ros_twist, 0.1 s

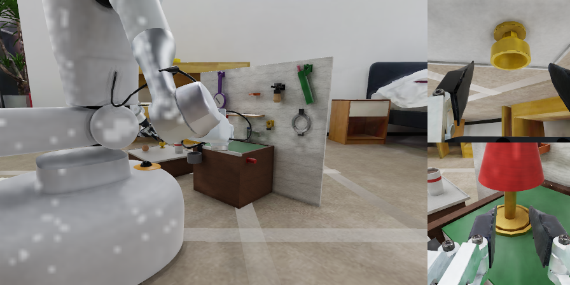R 478 43 281, 63 76 -18, 77 -64 0, 27. L 485 664 172, 64 6 -76, -10 100 -1, 67. Camera -212 -768 448, 62 76 -18, 77 -63 0

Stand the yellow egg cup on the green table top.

right_twist: {linear: {x: 0.000, y: 0.000, z: 0.000}, angular: {x: 0.00, y: 0.00, z: 0.00}}
right_gripper: {position: 0.028}
left_twist: {linear: {x: 0.029, y: -0.001, z: -0.032}, angular: {x: 0.00, y: 0.00, z: 0.00}}
left_gripper: {position: 0.065}
